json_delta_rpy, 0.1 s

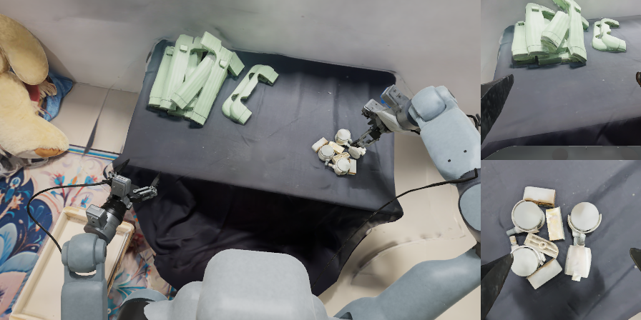R 608 -307 129, 22 31 -93, 82 -57 0, 101. L 421 328 161, 94 -26 -24, -27 -96 -1, 101. Camera -5 26 1168, 42 3 -91, 10 -100 2

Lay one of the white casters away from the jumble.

{"right": {"position": {"x": -6.2, "y": 4.5, "z": -8.9}, "rotation": {"roll": 3.1, "pitch": -2.5, "yaw": -0.8}, "grip": 0.89}}
